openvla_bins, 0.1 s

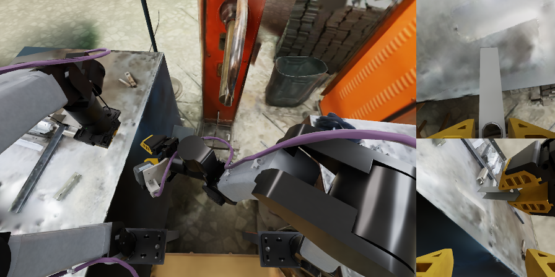R -169 41 476, -92 -18 34, -1 -87 -49, 48. L -282 -3 493, -21 37 90, 24 -88 42, 18. Camera 539, -1 -45 -89

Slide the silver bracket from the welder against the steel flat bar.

128 128 128 127 127 128 131 121 126 132 131 119 132 32
